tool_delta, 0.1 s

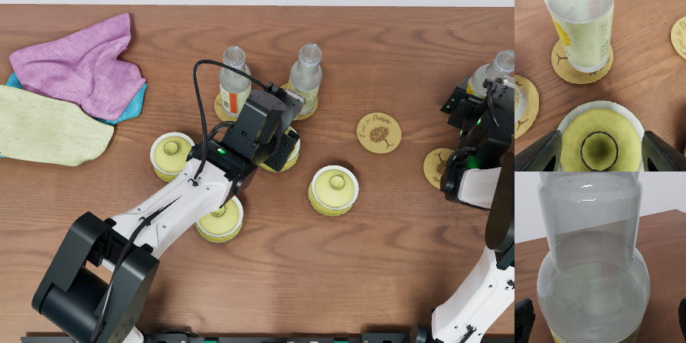R 464 809 461, 40 21 89, 91 0 -41, 90. L 54 791 367, 40 71 58, 83 0 -56, 52. Camera 913, 2 94 34, 100 -2 0

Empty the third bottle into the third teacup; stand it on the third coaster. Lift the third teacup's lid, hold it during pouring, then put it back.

R500497511503500499501 L488500515501496500500
